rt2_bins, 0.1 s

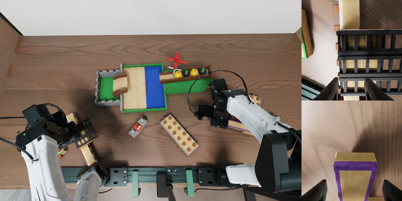R 241 -261 52, -5 -25 -97, 97 -25 1, 57. L 158 362 132, 14 10 -99, 52 -86 -1, 29. Camera 60 37 806, 34 2 -94, 0 -100 -2

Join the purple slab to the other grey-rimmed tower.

0 128 128 128 128 128 128 93 128 128 128 128 128 128 177
